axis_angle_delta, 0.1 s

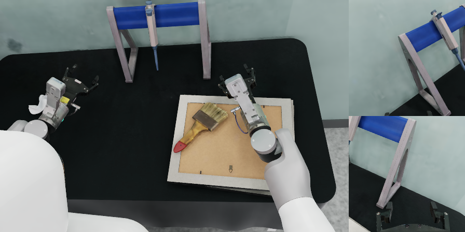R 588 -229 130, 95 30 -8, 31 -90 31, 69. L 593 243 135, 96 -28 -10, -29 -87 -40, 69. Camera 11 -208 875, 50 17 -85, 9 -99 -14

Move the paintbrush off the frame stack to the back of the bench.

left position: -0.3 -0.2 0.2; rotation: 0.62 -0.14 -0.78 3.6
